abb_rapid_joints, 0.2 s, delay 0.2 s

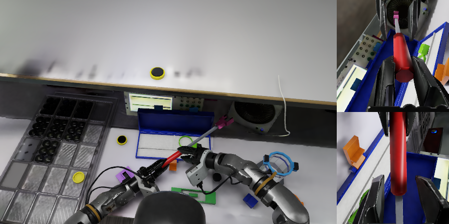R joints -58 -59 59 -2 -11 -24 21, 318 -9 103, 36 80 -49, 31 39 87, 35. L joints -12 52 -36 -8 21 -25 13, 284 44 88, 65 -75 13, -30 -40 -87, 18. Camera -23 10 820, 57 5 -82, 10 -99 1
T_ROB_R: MoveAbsJ [-57.6,-59.0,59.2,-1.6,-11.2,-23.7,21.1], vmax, fine, tool0;
T_ROB_R: g_MoveTo 34.7;
T_ROB_L: MoveAbsJ [-12.2,52.3,-36.5,-8.3,21.3,-24.9,13.3], vmax, fine, tool0;
T_ROB_L: g_MoveTo 17.9;

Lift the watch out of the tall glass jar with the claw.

T_ROB_R: MoveAbsJ [-58.2,-56.7,60.0,0.3,-12.6,-23.6,21.0], vmax, fine, tool0;
T_ROB_R: g_MoveTo 33.7;
T_ROB_L: g_MoveTo 0.0;
